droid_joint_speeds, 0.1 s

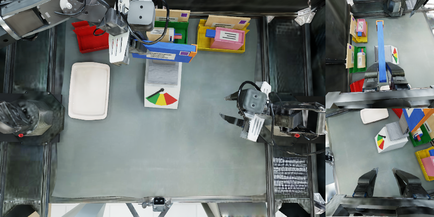R joints 4 -41 52 -19 43 32, 33 -199 178, 18 59 -78, 95 -30 -1, 41. L joints 34 2 6 -28 54 47, 192 35 225, -6 -61 -79, -100 7 2, 17. Camera -10 -1 705, 7 -2 -100, 0 -100 2

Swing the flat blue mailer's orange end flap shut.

[0.00, 0.00, 0.00, 0.00, 0.00, 0.00, 0.37, 0.01, 0.04, 0.02, -0.02, -0.08, 0.08, 1.00]
